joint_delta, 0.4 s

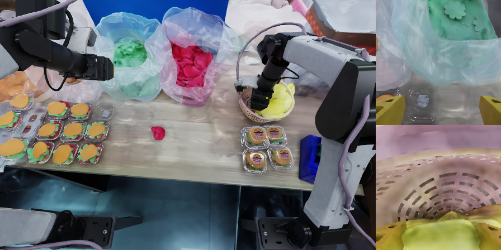R joints 5 132 109 -69 0 -68, 438 -266 46, -3 1 -100, 96 -27 -3, 61. L joints -6 94 82 -43 -1 -2, 426 274 202, 57 -3 -82, -5 -100 0, 67. Camera 53 -3 569, 46 0 -89, 1 -100 1

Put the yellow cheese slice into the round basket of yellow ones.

R497501490516510491514 L500500500500500500501
